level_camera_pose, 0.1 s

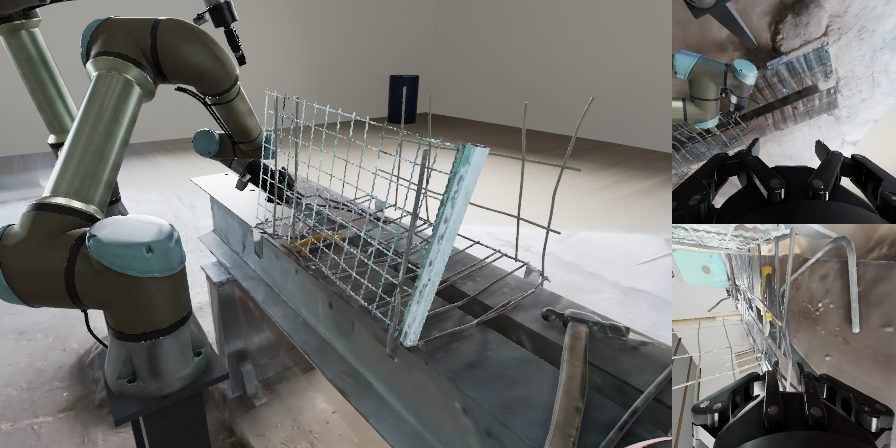R -115 417 1177, 82 50 -27, -39 84 37, 30. L -287 46 1392, 31 94 13, -19 -7 98, 87. Camera 472, 0 39 92, 100 0 0
R471604544582550473461584537030 L428511598531594513481493598087

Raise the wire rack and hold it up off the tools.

R472605544582550473461585536030
